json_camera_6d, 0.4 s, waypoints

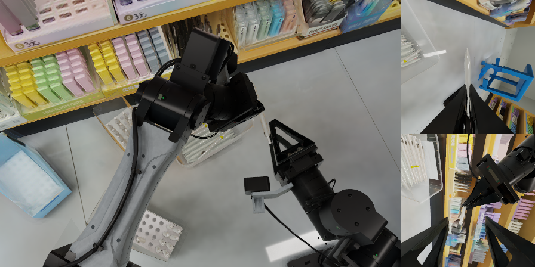R 134 1 568, -44 -81 38, -18 -33 -93, 65. L 104 -48 590, 73 3 69, 64 -40 -66, 7. Camera 792, 0 -31 -95
{"right": {"position": [0.134, 0.001, 0.568], "rotation": [-0.879, 0.477, -0.004, -0.176, -0.332, -0.927], "gripper": 0.065}, "left": {"position": [0.104, -0.048, 0.590], "rotation": [-0.253, -0.916, 0.312, 0.640, -0.400, -0.656], "gripper": 0.007}}

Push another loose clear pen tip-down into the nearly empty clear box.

{"right": {"position": [0.134, 0.001, 0.568], "rotation": [-0.879, 0.477, -0.002, -0.177, -0.331, -0.927], "gripper": 0.065}, "left": {"position": [0.114, -0.051, 0.582], "rotation": [-0.243, -0.918, 0.315, 0.609, -0.397, -0.687], "gripper": 0.000}}
